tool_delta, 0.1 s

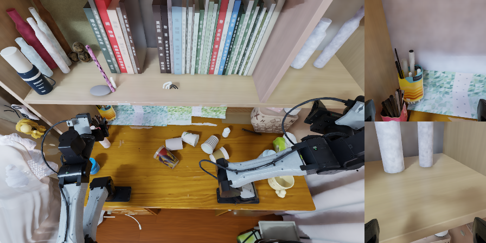R 448 397 311, 34 7 94, 94 0 -34, 80. L -376 612 395, -12 21 97, 99 0 13, 86. Camera 911, 1 84 54, 100 -1 0

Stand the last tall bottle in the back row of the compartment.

R449493490508502494499 L500500500500500500501
